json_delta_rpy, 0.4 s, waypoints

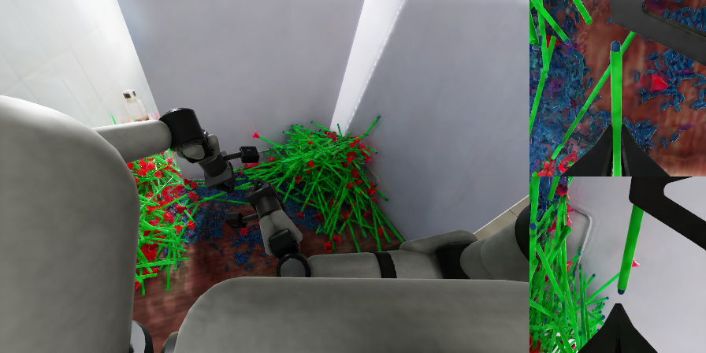R 463 78 162, 96 26 -13, 1 41 91, 0. L 450 156 146, 8 -26 -96, -96 -28 0, 5. Base. Camera 61 59 594, 70 0 -72, 1 -100 0

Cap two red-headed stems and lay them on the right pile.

{"right": {"position": {"x": 1.6, "y": 8.1, "z": 0.0}, "rotation": {"roll": -0.1, "pitch": -0.3, "yaw": 0.1}}, "left": {"position": {"x": 0.0, "y": 0.2, "z": -0.1}, "grip": 0.00}, "base": {"forward": -0.1, "left": 0.0, "turn_left": 0.0}}
